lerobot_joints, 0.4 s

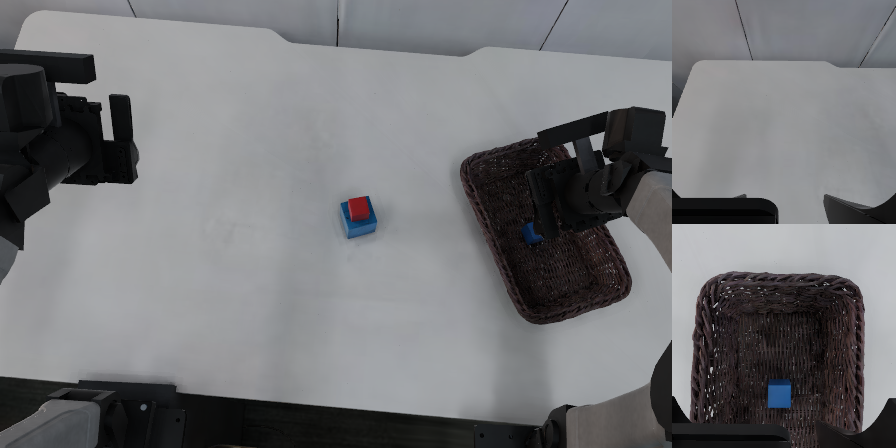R joints -8 98 62 -35 -10 -27, 328 -339 102, 34 12 -93, 36 -93 1, 65. L joints -1 72 71 -43 -1 0, 331 301 252, 72 0 -70, -1 -100 -1, 74. Camera 21 1 877, 35 0 -94, 5 -100 2
{"right_j1.pos": -7.7, "right_j2.pos": 97.5, "right_j3.pos": 61.7, "right_j4.pos": -35.3, "right_j5.pos": -9.7, "right_j6.pos": -26.9, "right_grip.pos": 87, "left_j1.pos": -0.9, "left_j2.pos": 72.5, "left_j3.pos": 70.9, "left_j4.pos": -42.6, "left_j5.pos": -0.9, "left_j6.pos": 0.2, "left_grip.pos": 100}

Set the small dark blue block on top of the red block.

{"right_j1.pos": -6.7, "right_j2.pos": 104.8, "right_j3.pos": 58.4, "right_j4.pos": -25.5, "right_j5.pos": -8.8, "right_j6.pos": -25.2, "right_grip.pos": 87, "left_j1.pos": -0.9, "left_j2.pos": 72.5, "left_j3.pos": 70.9, "left_j4.pos": -42.6, "left_j5.pos": -0.9, "left_j6.pos": 0.2, "left_grip.pos": 100}
